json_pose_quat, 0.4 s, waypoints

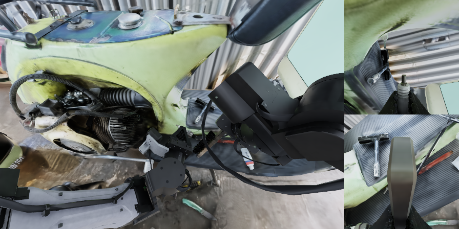R 280 -142 242, 61 -12 -78, -55 -78 -31, 11. L 303 -12 168, 96 -25 -9, 2 -29 96, 11. Camera 70 16 553, 61 1 -79, 1 -100 0
{"right": {"position": [0.280, -0.142, 0.242], "rotation": [0.054, -0.884, 0.331, -0.326], "gripper": 0.011}, "left": {"position": [0.303, -0.012, 0.168], "rotation": [0.470, 0.641, 0.367, 0.483], "gripper": 0.011}}

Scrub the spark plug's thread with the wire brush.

{"right": {"position": [0.284, -0.154, 0.234], "rotation": [0.012, -0.873, 0.354, -0.335], "gripper": 0.000}, "left": {"position": [0.299, -0.016, 0.139], "rotation": [0.455, 0.664, 0.349, 0.481], "gripper": 0.000}}
